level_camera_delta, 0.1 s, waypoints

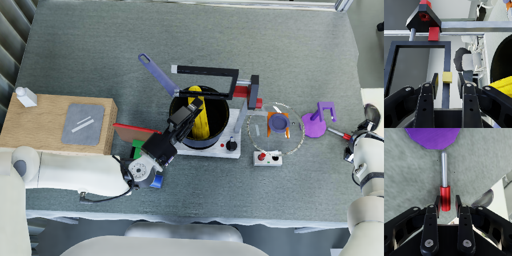R 508 965 333, 24 87 43, 42 -49 76, 29. L 13 714 328, 63 -7 77, 4 100 5, 33. Camera 988, 0 93 36, 100 0 0

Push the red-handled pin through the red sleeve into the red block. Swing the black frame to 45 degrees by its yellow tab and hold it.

R498504500499501500494 L499499501500500500501
